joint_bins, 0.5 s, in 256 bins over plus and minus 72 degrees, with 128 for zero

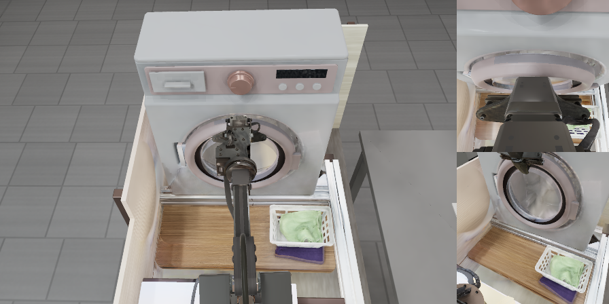R joints 3 -24 32 1 43 0, 293 15 317, 61 2 -79, 3 -100 0, 0. Camera -201 -1 927, 60 5 -80, 3 -100 -4

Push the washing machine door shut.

129 123 129 126 134 130 182
